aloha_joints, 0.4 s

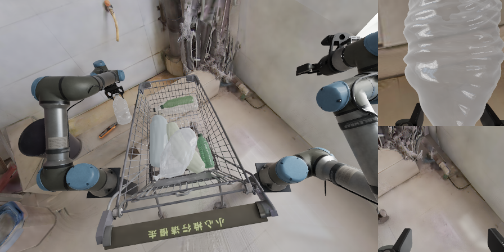R joints -74 -54 -112 -78 82 16, 372 -544 842, 49 -1 -87, -3 -100 0, 87. L joints 89 -28 68 -110 -98 159, 684 560 261, -35 -14 -93, -37 93 0, 69. Camera -149 -21 1429, 44 0 -90, -3 -100 -2
[1.553, -0.487, 1.180, -1.926, -1.715, 2.770, 0.78, -1.283, -0.935, -1.954, -1.355, 1.439, 0.282, 1.00]

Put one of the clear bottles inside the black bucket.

[1.553, -0.495, 1.178, -1.916, -1.715, 2.770, 0.32, -1.283, -0.935, -1.954, -1.355, 1.439, 0.282, 1.00]
